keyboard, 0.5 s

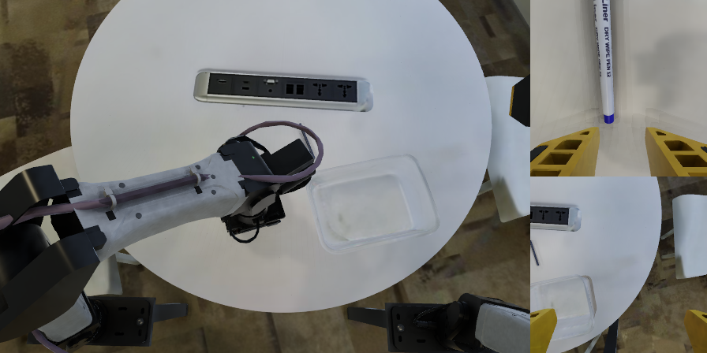R 361 399 228, -2 89 46, 100 2 0, 94. L -25 679 143, -1 100 -1, 96 1 28, 33. Camera 710, 0 95 31, 100 0 0

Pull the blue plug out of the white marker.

L> d1 f14 x1
